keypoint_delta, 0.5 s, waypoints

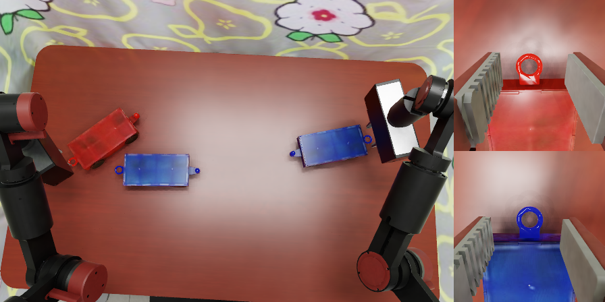R 329 727 172, 17 98 4, 18 1 -98, 37. L -366 732 116, -6 100 -6, -60 1 80, 36. Camera 805, 0 98 18, 100 0 0

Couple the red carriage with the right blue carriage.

R508537502500501495498500503 L506534503501499495497500503
